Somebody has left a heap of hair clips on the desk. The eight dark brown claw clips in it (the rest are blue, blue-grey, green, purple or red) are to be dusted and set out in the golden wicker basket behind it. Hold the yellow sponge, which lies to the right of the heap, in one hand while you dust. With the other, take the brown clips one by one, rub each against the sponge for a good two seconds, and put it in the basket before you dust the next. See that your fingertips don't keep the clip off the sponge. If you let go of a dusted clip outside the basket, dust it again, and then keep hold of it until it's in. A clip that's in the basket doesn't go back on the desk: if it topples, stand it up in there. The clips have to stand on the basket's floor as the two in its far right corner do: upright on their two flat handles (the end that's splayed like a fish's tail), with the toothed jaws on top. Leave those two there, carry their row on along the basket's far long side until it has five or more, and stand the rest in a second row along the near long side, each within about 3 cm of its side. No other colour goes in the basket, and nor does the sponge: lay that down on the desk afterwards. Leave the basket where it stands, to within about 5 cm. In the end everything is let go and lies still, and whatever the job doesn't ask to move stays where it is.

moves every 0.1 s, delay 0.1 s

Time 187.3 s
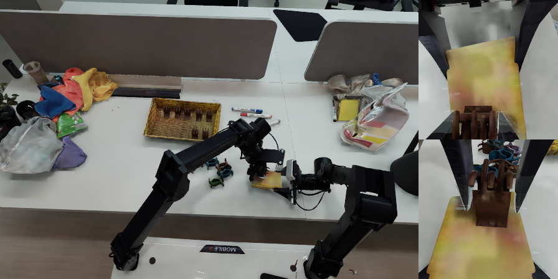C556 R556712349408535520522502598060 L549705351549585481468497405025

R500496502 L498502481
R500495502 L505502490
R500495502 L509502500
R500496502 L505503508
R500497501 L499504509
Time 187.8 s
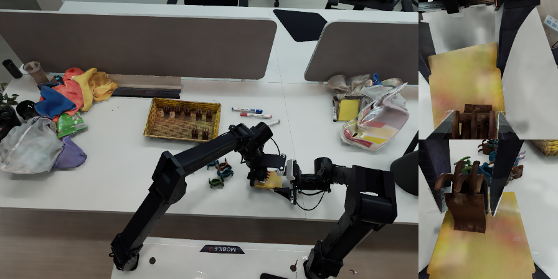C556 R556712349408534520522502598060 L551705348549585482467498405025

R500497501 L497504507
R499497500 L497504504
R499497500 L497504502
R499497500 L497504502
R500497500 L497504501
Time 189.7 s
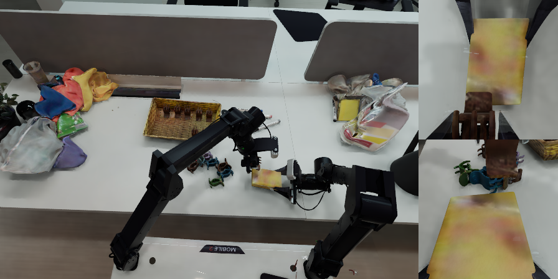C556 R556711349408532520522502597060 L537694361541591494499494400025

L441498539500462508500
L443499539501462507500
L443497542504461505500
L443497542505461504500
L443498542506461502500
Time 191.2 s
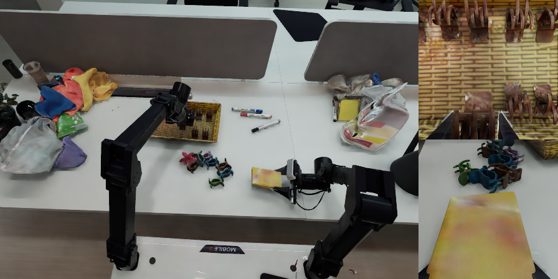C556 R556711349408533520522502597060 L474698407505589546599500488025

L497496502
L497496502
L498496502
L498496502
L498496502
L498496502
L497496502
L497496502
L498497502
L498498501
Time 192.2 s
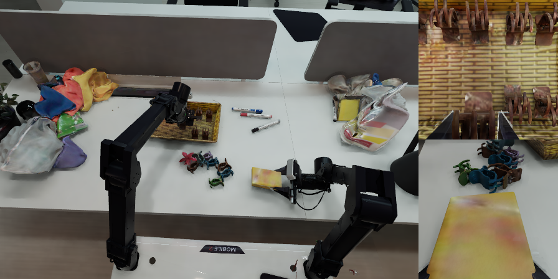C556 R556711349408533520522502597060 L474698407506588547599500489025

L498498501
L497498501
L497497502
L497497502
L498513503
L498529504
L498540504
L498542505
L498533504
L499523504
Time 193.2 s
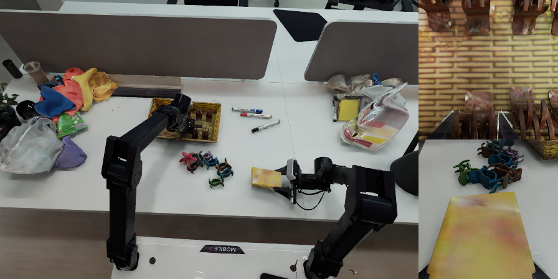C556 R556711349408533520522502597060 L474714407505588547599500489025

L499512504
L498508503
L498505502
L498503502
L498503501500499502514
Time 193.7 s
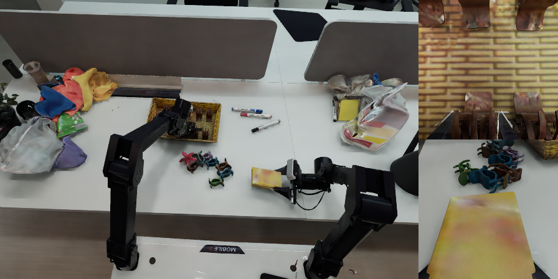C556 R556711349408533520522502597060 L474717407506587548599499489025

L498503501500499502510
L497502501500499501506
L497501501
L498501501
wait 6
L501484496
L503467492
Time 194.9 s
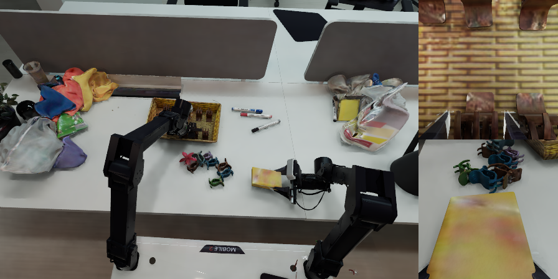C556 R556711349408533520522502597060 L473717407505588548599500490035

L508454486498489495500
L515450482495479489500
L522460475489467484500
L525468470486459481500
L530482466484454481500
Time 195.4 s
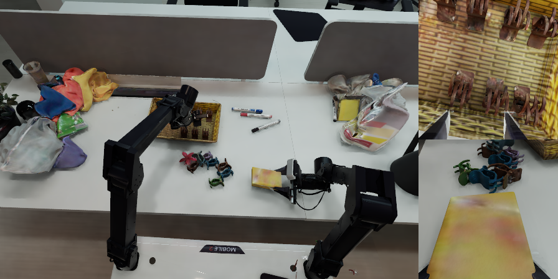C556 R556711349408533520522502597060 L482695401504590542596484524035

L533493462483452482500
L536500460483451484500
L538502459483450486500
L538505459483450488500
L537508459483449490500
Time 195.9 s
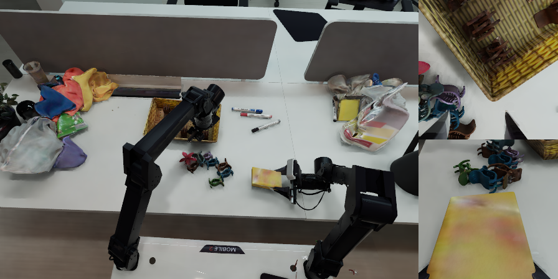C556 R556711349408533520522502597060 L498692387502597525556478580035

L532516463484448492500
L527524467485448494500
L522531472486449496500
L520533476487450498500
L514526482490461499500
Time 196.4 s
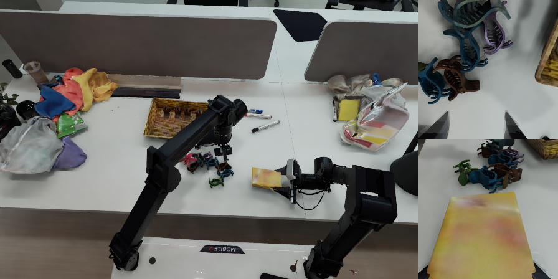C556 R556711349408533520522502597060 L512701373500600506481494598035

L509519486493472500500
L504508491496485500500
L501504494497494500500
L499502495498498501500
L499502495
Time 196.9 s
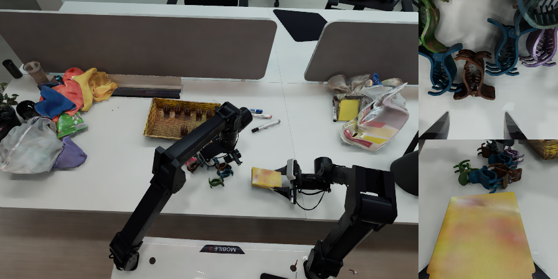C556 R556711349408533520522502597060 L516707370500600500452500588035

L499502496
L499501495
L498501495
L498501496
L498501496
L498500496
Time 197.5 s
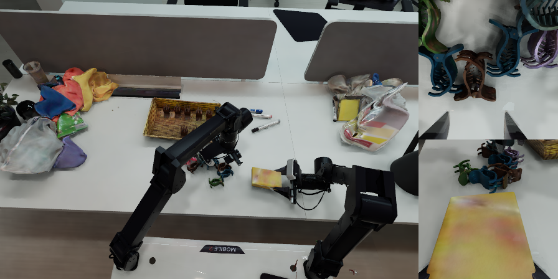C556 R556711349408533520522502597060 L516707370500600500451500587035

L499500496
L499500496
L498501496
L497502495
L498502495
L498501495
L498500496
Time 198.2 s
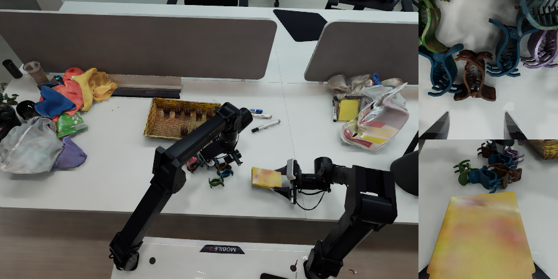C556 R556711349408533520522502597060 L516707370500600500451500587035

L498500496
L498500496
L498500496
L496514493498501501495
L494528489498502501495
L497531493
L500524499
L501515500
L501517499
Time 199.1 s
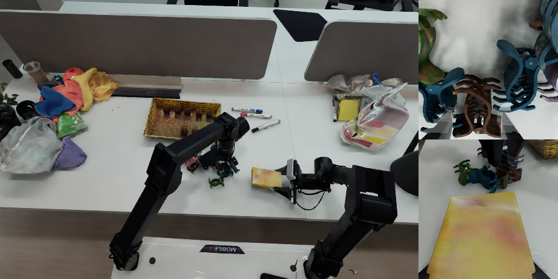C556 R556711349408533520522502597060 L514718367500600499452500588030

L499513497
L498503497
L498501497
L497501496
L498501496
L498500496
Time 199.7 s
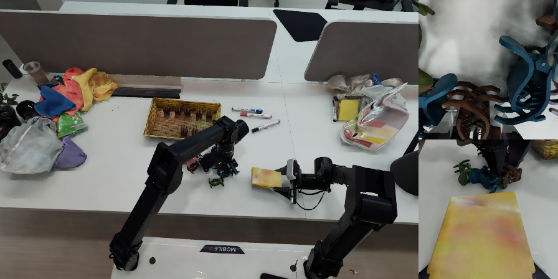C556 R556711349408533520522502597060 L514721368500600499452501588030

L498500496
L498500496499501501495
L498500496499501501495
L498500496499501501493
L498499496499501501493
L497499496498501501493
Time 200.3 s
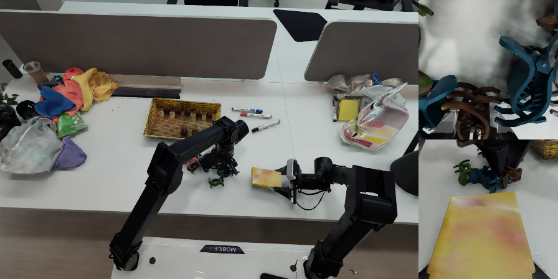C556 R556711349408533520522502597060 L514722368499600499452500588021

L498499497499500501493
L499499498499500501493
L499499498499500500495
L499499498499500500495
L499500498499500500506
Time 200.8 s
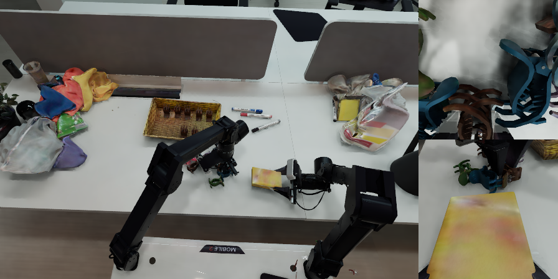C556 R556711349408533520522502597060 L514721367499600498453501588019

hold
L500488499
L500476499
L500464498
L498460496
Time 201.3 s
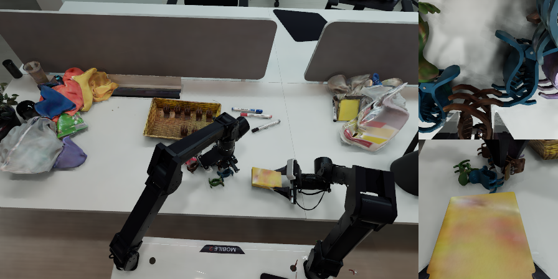C556 R556711349408533520522502597060 L515713368500600500453500588019

L498469495
L497480493497500502500
L498492494497500502500
L498498495497500502500
L499502497
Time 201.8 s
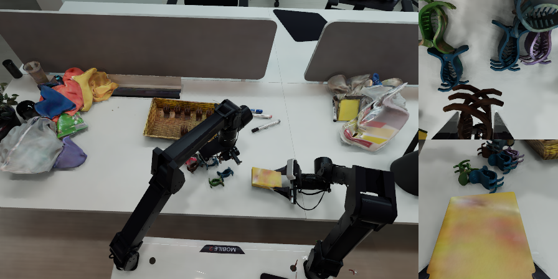C556 R556711349408533520522502597060 L515702368499600500453500588019

L499503497
L499502497
L500502497
L500501498
L500501498
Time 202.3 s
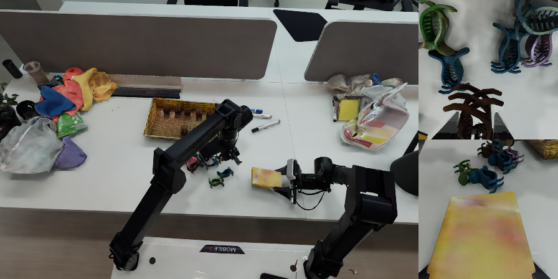C556 R556711349408533520522502597060 L514703368499600499453500588019

L500501498
L499502497
L499502497
L500502498
hold
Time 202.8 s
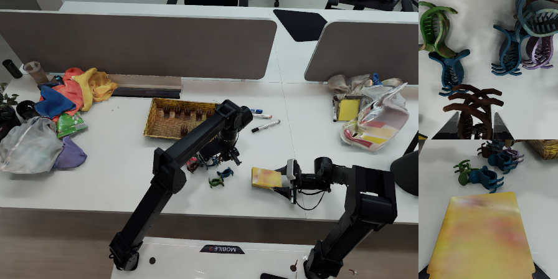C556 R556711349408533520522502597060 L514703368498600498453501588019

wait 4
L505496496505517499500
L511492494511534498500
L516487497517545498500
L518485500520547499500
L516488501523545503500
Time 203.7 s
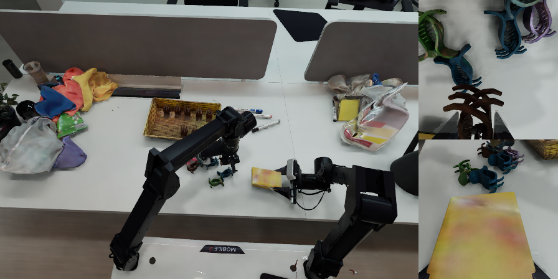C556 R556711349408533520522502597060 L518701364503599512498488599019

L515488501524544504500
L516487502527543506500
L516488503528541508500
L518489502531538511500
L518489502532536512500
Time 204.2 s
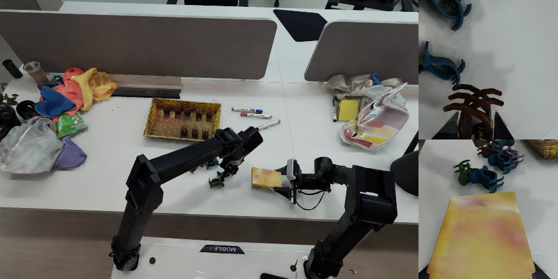C556 R556711349408533520522502597060 L525698360512590542560460569019

L519489503535532514500
L519488503536530515500
L520488501538526516500
L520487501539523516500
L522486500541518516500
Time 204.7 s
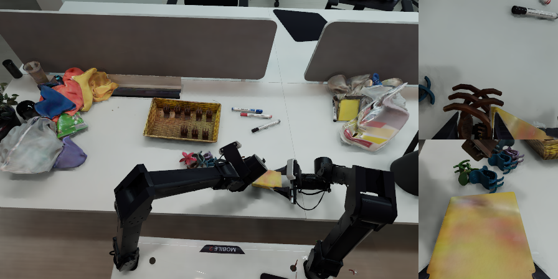C556 R556711349408533520522502597060 L533699357523564573590457508019

L523485499542515516500
L525485497543511516500
L526487494543508517500
L525491493539504516500
L522496492534502516500
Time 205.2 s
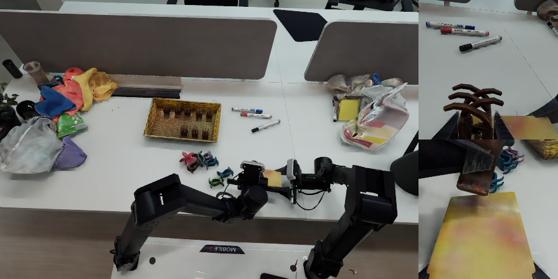C556 R556711349408533520522502597060 L545698353532517593595490469019

L510504496521499509500
L502507499510499503500
L498505502504498499500
L498505502502499498500
L498502501502499498500
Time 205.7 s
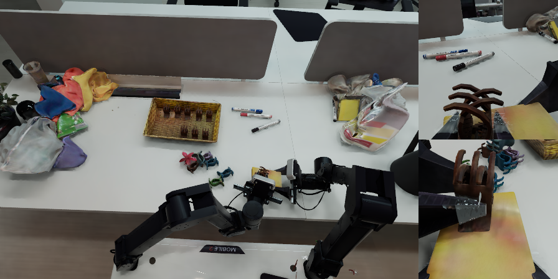C556 R556711349408533520522502597060 L549703352532503595594505467019

L498500501
L498500502
L498500501
L498499501500499499532
L498499502500499499532
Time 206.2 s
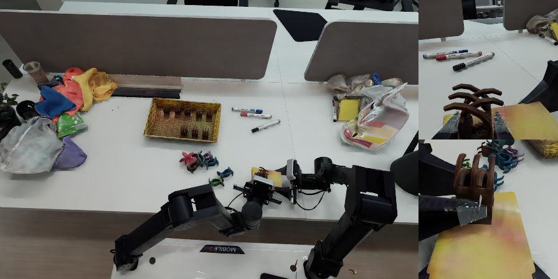C556 R556711349408533520522502597060 L549704352532502595595504468029

L498499501500499499521
L498498501
L498498501
L498498501
L498497501
L496486493501500502500
L494476486500501505500
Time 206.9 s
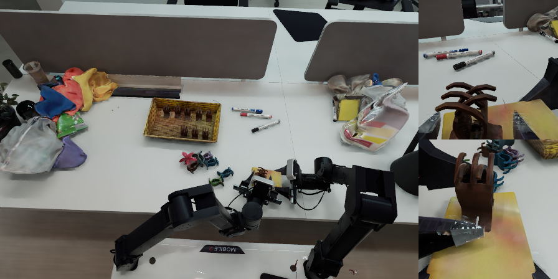C556 R556711349408533520522502597060 L548704351532504595594506468050

L494475488499506519500
L495483495498511533500
L497494501496517541500
L497500503495520541500
L498503503492524537500
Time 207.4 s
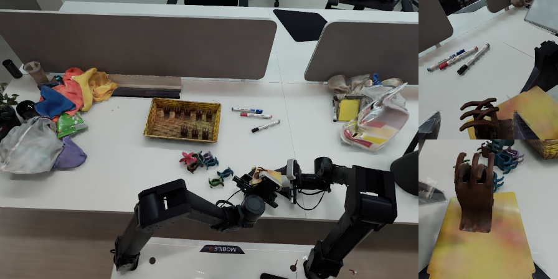C556 R556711349408533520522502597060 L546696348542521588579540453050

L498502503489527533500
L499500502485529528500
L498500501483530524500
L498502499480530520500
L497501498477530517500
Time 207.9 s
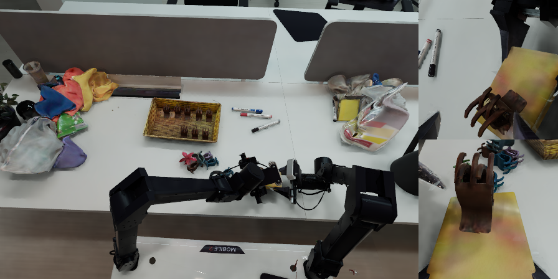C556 R556711349408533520522502597060 L545696351556564553523549416050

L497501499475529513500
L496504497473529512500
L495504497472527511500
L494501497473526510500
L494501495479520507500
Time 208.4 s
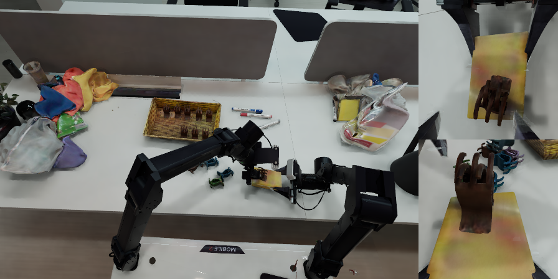C556 R556711349408533520522502597060 L545694354553585499480511403050

L494502493485515505500
L497501494492509502500
L499500496496504500500
hold
L502498500
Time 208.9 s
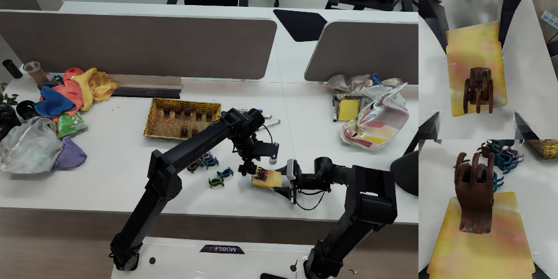C556 R556711349408533520522502597060 L543695352546587482469497405050

L502498501
L502498501
L502499501
L502500501
L502500501
L502499500
L502500501
L502500501
L502500501
L508508497500501497500
L514518494501501497500
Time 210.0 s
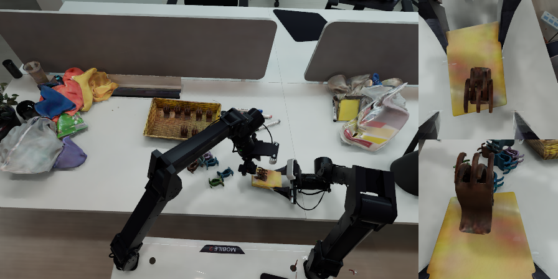C556 R556711349408533520522502597060 L543696352547586481468496405050

L517518494502500497500
L517511496502500497500
L512505501502499497500
L507504502
L504504502501499499494
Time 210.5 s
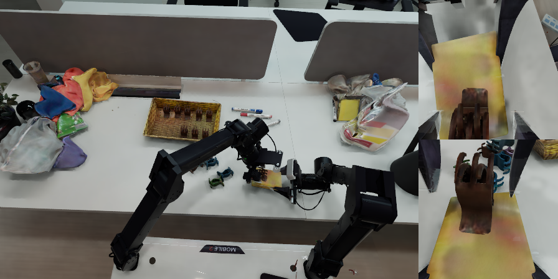C556 R556711349408533520522502597060 L548703349548585481467498406050

L503502501501500499494
L502500501501500500488
L502500501501500500488
L501500501501500500491
hold
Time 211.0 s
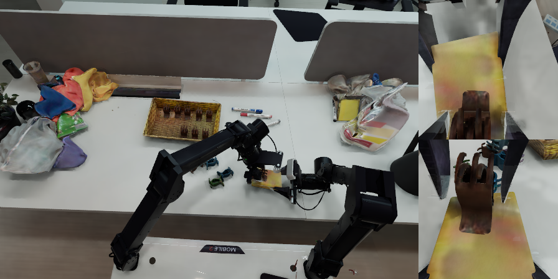C556 R556711349408533520522502597060 L548703349549585482468498405035

hold
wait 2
L501500501500500499494
L501500500500500499494
L501500500500500500488
L501499500500500500488
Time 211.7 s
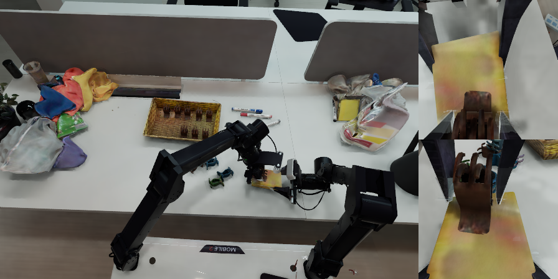C556 R556711349408533520522502597060 L548704349549585482468498405026

L501498500500500500488
L500499500500500500494
L500500500500500500494
L500500500500500500494
L500500500500500500504
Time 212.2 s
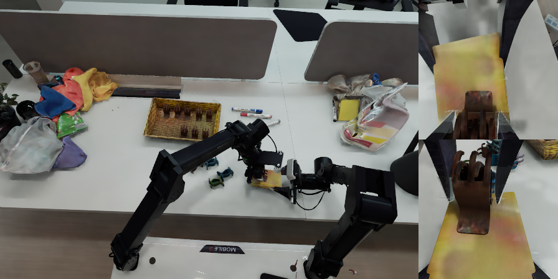C556 R556711349408533520522502597060 L548703349549585482468499405025

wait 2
L501506497
L502512495
L506509496
R499496500 L510505496
R499495500501500503490 L511503504
R499495500 L508504513
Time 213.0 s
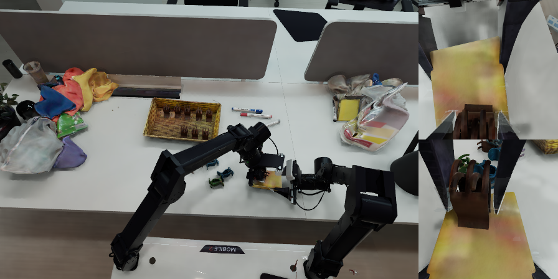C556 R556712349409536520522502597060 L552706349550585482467500406025

R499495500 L497505515
R498495500 L489505513
R498495500 L484505504
R499495500 L483505493
R499495501 L489504486501499503500
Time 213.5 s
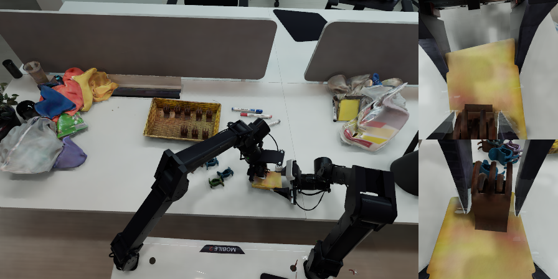C556 R556712349409536520522502598060 L550706351551584481467499405025

R499495501 L496504482
R500495502501500503490 L505503488
R500495502 L510503494
R499495502 L509504507
R499496500 L505505516
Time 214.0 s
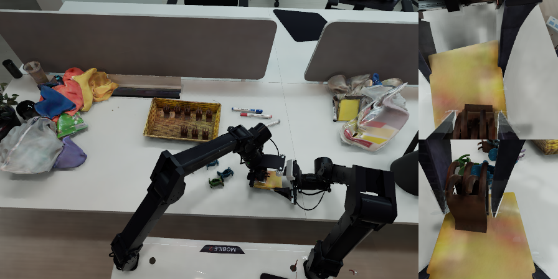C556 R556712349409535520522501598060 L552706348550585482467500405025

R498496500 L496505517
R498495500 L488505514
R498495500 L484505503
R499496500 L483505492
R499496501 L489505485501499503500
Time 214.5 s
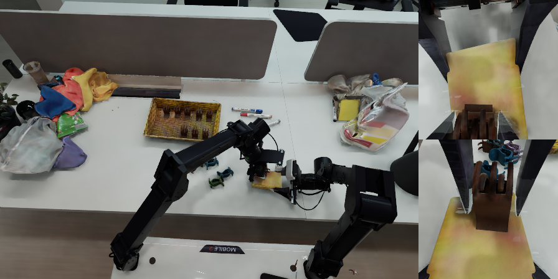C556 R556712349409535519522502598060 L550706351551584482468499405025

R499495501 L496504482
R500495501 L505503488
R500495502 L510503493
R500495502 L509504506
R499495501 L505504516
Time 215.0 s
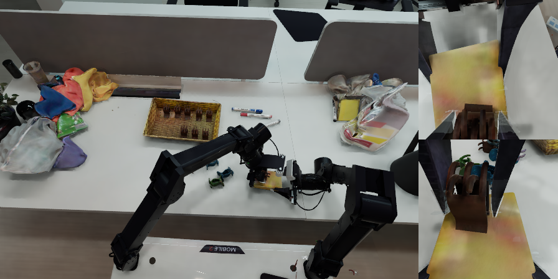C556 R556712349409535520522502598060 L552706348550585483468500405025

R498496500 L496505517
R498496500 L488506515
R498496500 L484506503
R499496500 L484506492
R499496500 L489504485501500503500
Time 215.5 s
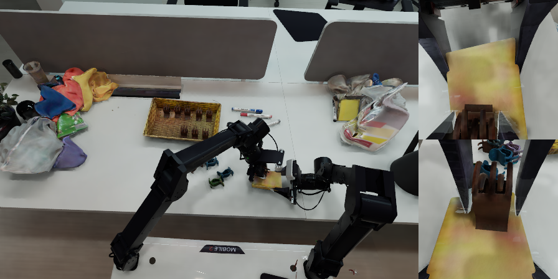C556 R556712349408535519522502598060 L550706351552584482468499405025

R499495501 L496504482500500503500
R499495501 L503504489
R500495502 L508503498
R500495502 L505504505
R499495501 L499504508
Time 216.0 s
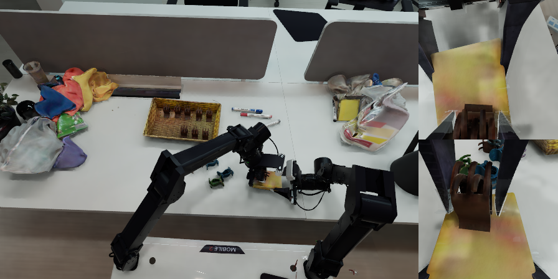C556 R556712349409535520522502598060 L551706349550585482467499406025

R498496501 L497504506
R499496501 L497504504
R498496500 L497504503
R498496500 L497505503
R498496500 L497504503
R499496500 L498504502
R499496500 L498504502
R498496500 L498504501
R498496500 L498504501
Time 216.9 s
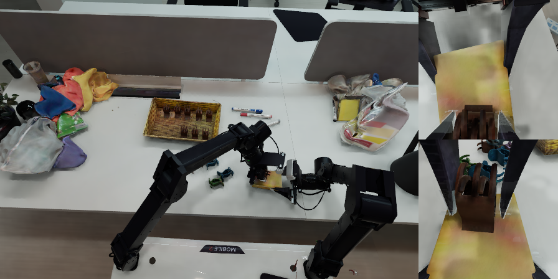C556 R556712349408535520522502598060 L552706350551584481467498406025

R499496500 L498504502
R499496500 L498504502
R499496500 L498504501
R499496500 L498504501
R499496500 L498504501
R499496500 L498504501
R499496500 L491488506500495503500
R499496500 L484471510500492505500
L465468521499482508500
R502506500500500496490 L452471527497474509500
R503511499499500493490 L445480532497469509500
R503511499499500493490 L444486533498468507500
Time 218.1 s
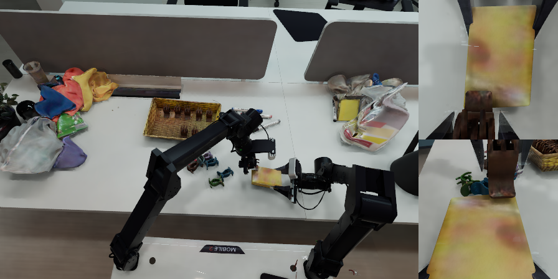C556 R555708349406527521522502598060 L535697361541591494496496400025

R503512499499500493490 L445492532498468506500
R503512500499500493490 L446493534500467504500
R503512499499500493490 L447492535502467503500
R503512499499500493490 L447491536504466502500
R503512499499500493490 L447492536505466500500
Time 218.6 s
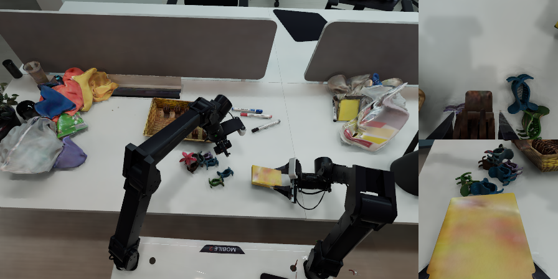C556 R555708349406527521522502598060 L511697376529595511542498409025

R503512499499500493490 L447492536506466499500
R503512499499500493490 L447492536506466498500
R503512499499500493490 L446492537507466497500
R503511499498500493490 L446492537508466495500
R502509499499500494490 L447492537510466494500
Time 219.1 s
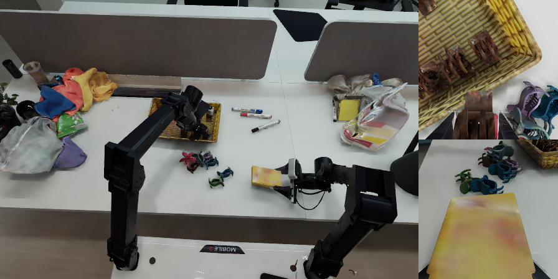C556 R555709349407529521522501598060 L484697393516594530582504443025

R501505500499500497490 L449496536510467493500
R501504500 L452500535511469493500
R501504500 L466500527509477494500
R501504500 L478499519507485495500
R501504500 L493497511505493496500
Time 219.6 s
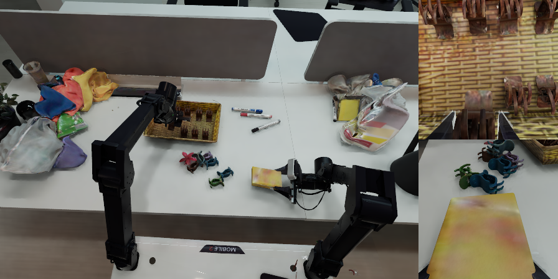C556 R555710349407531521522501598060 L461699408504589546599502487026

R501504500 L500497506503497497500
R501504500 L502495504502499498500
R501504500 L503495503
R501503499 L503495503
R500502499 L503495503
